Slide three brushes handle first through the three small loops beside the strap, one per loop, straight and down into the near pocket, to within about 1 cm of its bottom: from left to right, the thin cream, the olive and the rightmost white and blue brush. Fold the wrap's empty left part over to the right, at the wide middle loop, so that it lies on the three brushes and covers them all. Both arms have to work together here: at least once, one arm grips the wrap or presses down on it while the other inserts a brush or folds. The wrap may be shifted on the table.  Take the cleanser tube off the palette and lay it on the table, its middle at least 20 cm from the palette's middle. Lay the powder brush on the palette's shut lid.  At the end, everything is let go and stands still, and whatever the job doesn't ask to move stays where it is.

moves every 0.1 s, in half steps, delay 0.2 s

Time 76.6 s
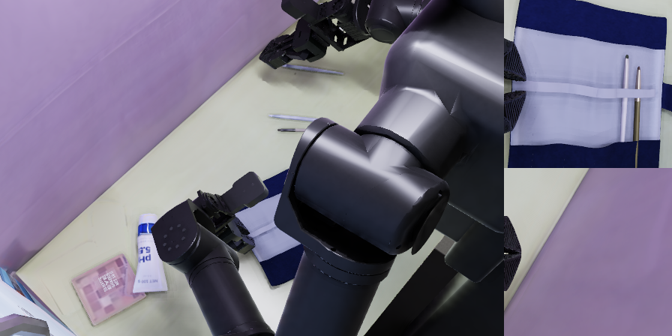C562 R506784468433573516519496598002e622704425 L497802368537590522551499414011e509702286

R569498494495504486500 L500504496
R571498493493504484500 L500504496
R562496496495502488505 L500504496
R540496499496502494505 L500504496
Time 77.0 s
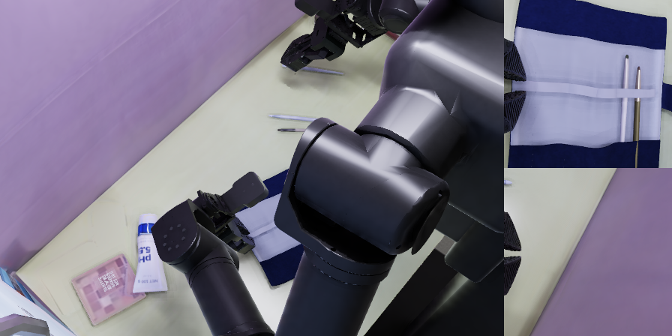C562 R520783466442580514522499598007e628702425 L497802368537590522551499414011e509702286

R534500496496502494509 L500504496
R534498494497502492507 L500504496
R532498496499500492505 L500504496
R526498498498500496500 L500504496
